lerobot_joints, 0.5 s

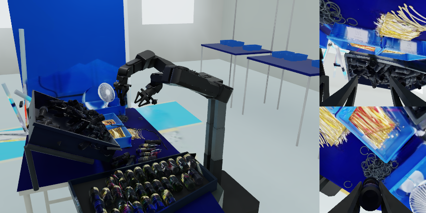R joints -115 20 115 -67 -111 4 75, 691 -104 190, 20 5 -98, 71 -70 11, 27. L joints 114 -10 -103 96 25 -71 -53, 609 7 168, 78 3 -63, -16 98 -15, 51. Torso joints 80. Base. Camera 1137 1656 777, -36 -87 -34, -92 38 0
{"right_j1.pos": -115.2, "right_j2.pos": 19.9, "right_j3.pos": 114.6, "right_j4.pos": -67.0, "right_j5.pos": -110.9, "right_j6.pos": 3.9, "right_j7.pos": 75.4, "right_grip.pos": 27, "left_j1.pos": 114.0, "left_j2.pos": -10.0, "left_j3.pos": -103.3, "left_j4.pos": 96.3, "left_j5.pos": 24.9, "left_j6.pos": -70.9, "left_j7.pos": -52.6, "left_grip.pos": 51, "t1.pos": 80.0, "forward.pos": 0.0, "left.pos": 0.0, "turn_left.pos": 0.0}

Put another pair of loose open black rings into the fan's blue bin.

{"right_j1.pos": -116.0, "right_j2.pos": 24.9, "right_j3.pos": 117.0, "right_j4.pos": -68.6, "right_j5.pos": -107.0, "right_j6.pos": 8.0, "right_j7.pos": 75.1, "right_grip.pos": 22, "left_j1.pos": 113.7, "left_j2.pos": -15.4, "left_j3.pos": -102.9, "left_j4.pos": 100.1, "left_j5.pos": 12.4, "left_j6.pos": -72.0, "left_j7.pos": -33.9, "left_grip.pos": 50, "t1.pos": 80.0, "forward.pos": 0.0, "left.pos": 0.0, "turn_left.pos": 0.0}
